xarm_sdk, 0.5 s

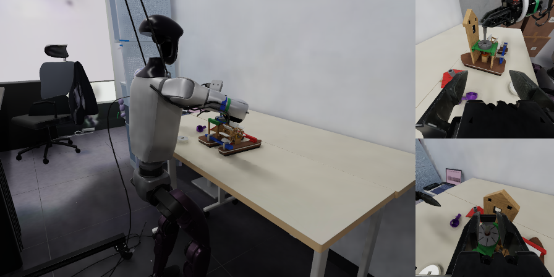R 329 59 179, 82 50 -27, 52 -86 -1, 26. L 276 213 141, 27 -90 -35, -96 -28 -1, 73. Camera -405 -848 424, 55 76 -33, 81 -59 0
right.set_servo_cartesian([328.8, 59.4, 178.7, -177.0, -74.4, 28.3])
right.set_gripper_position(265)
left.set_servo_cartesian([275.9, 213.2, 141.1, -178.7, -69.7, -75.0])
left.set_gripper_position(759)

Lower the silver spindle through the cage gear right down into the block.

right.set_servo_cartesian([328.2, 59.4, 162.0, -178.3, -74.1, 29.8])
right.set_gripper_position(144)
left.set_servo_cartesian([276.0, 213.1, 141.2, -178.6, -69.8, -75.1])
left.set_gripper_position(766)
